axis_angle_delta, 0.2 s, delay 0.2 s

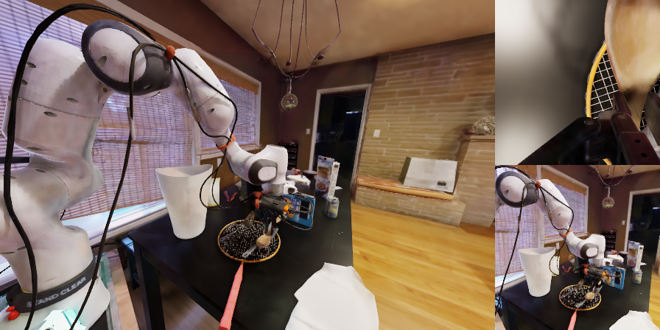R 555 -193 113, -1 3 -100, -27 96 4, 20. Camera 87 -524 510, 70 69 -21, 70 -71 1

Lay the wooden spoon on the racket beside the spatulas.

position: -1.5 8.0 0.5; rotation: 0.12 0.05 -0.99 8.6; gripper: 0.0
